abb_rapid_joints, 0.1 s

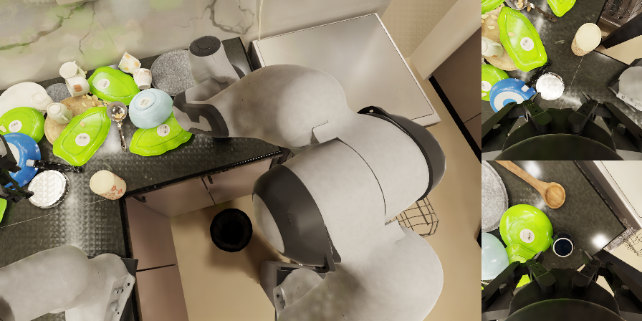R joints 21 24 10 -116 -6 139 15, 518 3 119, 0 0 -100, -43 -91 0, 85. L joints 28 -30 16 -168 11 139 37, 244 518 185, 1 -1 -100, -75 -66 -1, 85. Camera 100 -106 901, 33 2 -94, 7 -100 0
T_ROB_R: MoveAbsJ [20.8,23.8,10.3,-115.7,-6.1,138.9,14.9], vmax, fine, tool0;
T_ROB_R: g_MoveTo 84.9;
T_ROB_L: MoveAbsJ [28.1,-29.9,15.7,-167.6,10.6,138.6,37.5], vmax, fine, tool0;
T_ROB_L: g_MoveTo 85.0;

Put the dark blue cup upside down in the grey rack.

T_ROB_R: MoveAbsJ [20.8,24.3,10.2,-115.6,-6.4,139.3,14.9], vmax, fine, tool0;
T_ROB_L: MoveAbsJ [28.1,-29.9,15.7,-167.6,10.7,138.6,37.3], vmax, fine, tool0;
